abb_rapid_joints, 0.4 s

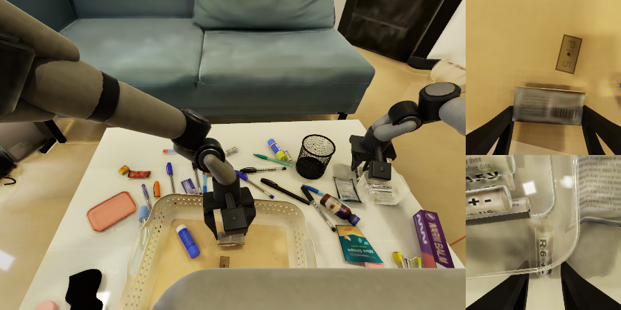R joints -37 52 -31 -81 -52 -67 -65, 495 -305 20, 1 -1 -100, 22 97 -1, 29. L joints -82 31 -107 -91 -2 -36 -54, 296 63 31, -45 -7 -89, -17 98 1, 59. Torso joints 200. Base. Camera 65 61 521, 69 -1 -72, 0 -100 1
T_ROB_R: MoveAbsJ [-36.7,51.9,-31.0,-81.5,-51.9,-67.5,-64.8], vmax, fine, tool0;
T_ROB_R: g_MoveTo 28.9;
T_ROB_L: MoveAbsJ [-82.4,31.0,-106.6,-91.1,-2.0,-36.1,-54.3], vmax, fine, tool0;
T_ROB_L: g_MoveTo 59.2;
Set_torso [200.0];
Set_base [0.0,0.0,0.0];

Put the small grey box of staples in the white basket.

T_ROB_R: MoveAbsJ [-36.0,50.9,-30.4,-80.4,-53.0,-68.2,-64.2], vmax, fine, tool0;
T_ROB_R: g_MoveTo 20.5;
T_ROB_L: MoveAbsJ [-81.9,30.9,-107.2,-91.8,-2.9,-34.8,-53.4], vmax, fine, tool0;
T_ROB_L: g_MoveTo 73.1;
